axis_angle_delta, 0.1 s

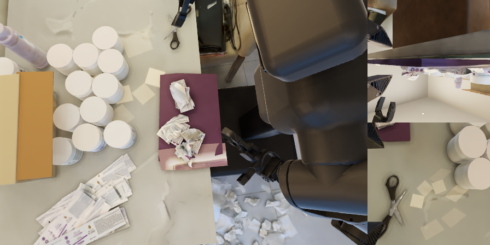R 247 -346 193, 34 -3 -94, -9 -100 0, 108. L 80 65 4, 74 -68 1, -1 0 100, 49. Camera 249 165 880, -1 -17 -99, -100 7 0

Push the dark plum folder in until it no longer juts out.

right position: 0.0 0.0 0.0; rotation: -0.44 -0.52 -0.73 0.1
left position: -2.6 -1.7 -1.1; rotation: 0.34 0.94 -0.10 0.7; gripper: 5.9
